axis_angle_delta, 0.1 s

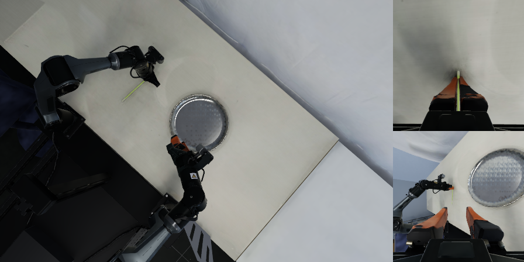R 248 -154 230, 39 68 -62, -4 -66 -75, 45. L 375 158 13, -2 0 -100, -9 -100 0, 3. Camera 269 -214 1057, 6 5 -100, 65 -76 0

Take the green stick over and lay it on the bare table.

right position: 0.0 0.0 0.0; gripper: 4.5
left position: -0.2 0.3 -0.3; rotation: 0.85 0.49 0.20 0.7; gripper: 0.0
